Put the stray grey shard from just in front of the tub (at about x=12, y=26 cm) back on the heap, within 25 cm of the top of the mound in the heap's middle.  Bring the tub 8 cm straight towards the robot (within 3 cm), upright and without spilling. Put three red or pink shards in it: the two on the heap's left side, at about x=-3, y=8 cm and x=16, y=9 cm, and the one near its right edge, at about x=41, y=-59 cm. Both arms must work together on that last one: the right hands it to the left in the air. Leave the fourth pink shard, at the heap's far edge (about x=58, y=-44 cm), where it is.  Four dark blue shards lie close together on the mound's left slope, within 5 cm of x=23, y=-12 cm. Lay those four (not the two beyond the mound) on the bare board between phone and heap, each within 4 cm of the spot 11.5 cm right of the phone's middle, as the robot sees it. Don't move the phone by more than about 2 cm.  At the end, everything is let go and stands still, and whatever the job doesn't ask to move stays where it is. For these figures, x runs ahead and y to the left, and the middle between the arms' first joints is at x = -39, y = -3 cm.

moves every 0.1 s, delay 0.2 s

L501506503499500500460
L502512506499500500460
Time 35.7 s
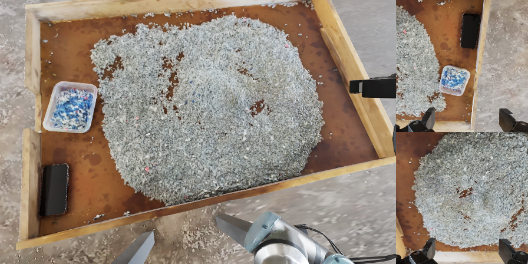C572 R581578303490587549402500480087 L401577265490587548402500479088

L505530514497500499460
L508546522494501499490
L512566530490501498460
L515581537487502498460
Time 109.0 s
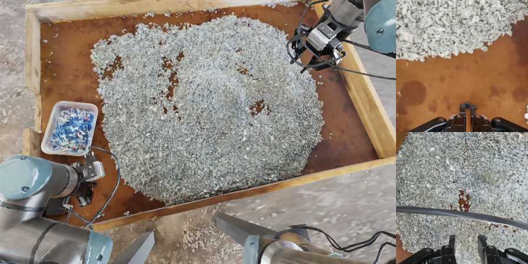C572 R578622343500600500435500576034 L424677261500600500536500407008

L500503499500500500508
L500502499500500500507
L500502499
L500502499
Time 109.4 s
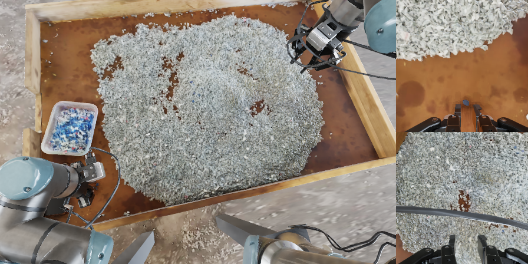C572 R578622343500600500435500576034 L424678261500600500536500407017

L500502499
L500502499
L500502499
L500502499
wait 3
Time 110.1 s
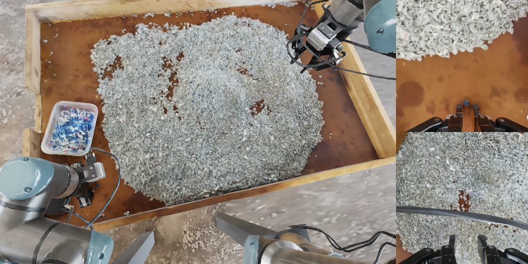C572 R578622343500600500435500576034 L424679260500600500536500407016

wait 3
L500492500
L500486500
L508475507
L516465516500499500500
L534466533500497500500
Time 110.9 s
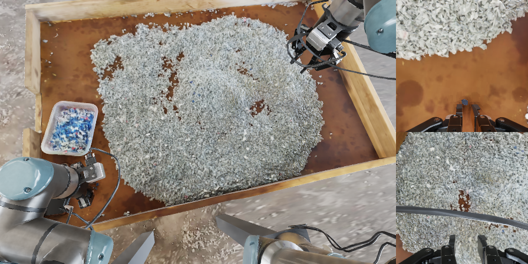C572 R578622343500600500435500576034 L424679260500600500536500407016

L549468548500496500500
L563476560500495500500
L572484568500494500500
L577490573500493500500
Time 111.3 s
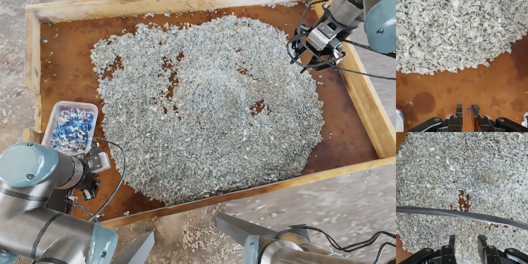C572 R578622343500600500435500576034 L431670267500600500537500407016

L580494575500492500500
L581496577500491500500
L582497577500491500500
L582497577500491500500
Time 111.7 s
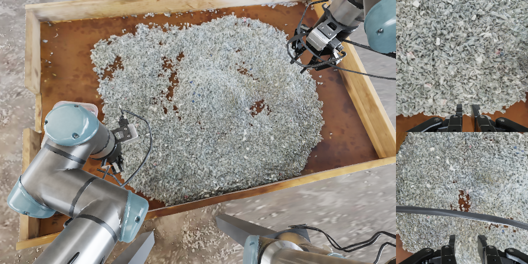C572 R578622343500600500435500576034 L448667284500600500542500409016

L582497577500491500500
L582497577500491500500
L582497577500492500500
L581498577500492500500
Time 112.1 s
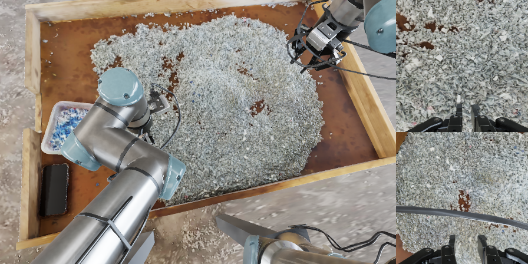C572 R578622343500600500435500576034 L468666303500600500549500413016

L580499576500493500500
L572500568500494500500
L564501560500495501500
L548504546500497501500
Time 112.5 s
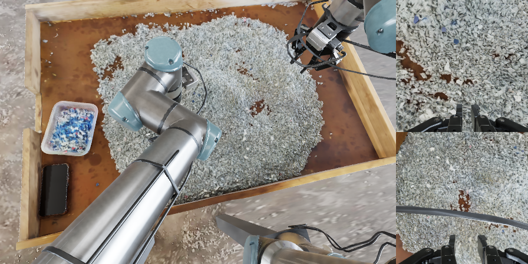C572 R578622343500600500435500576034 L485666320500600500554500416016

L536506534
L522508522
L513509513
L506507507
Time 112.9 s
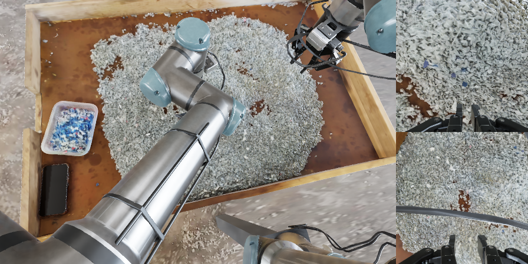C572 R578622343500600500435500576034 L499666334500600500557500418016

L503505503
L501502502
hold
hold
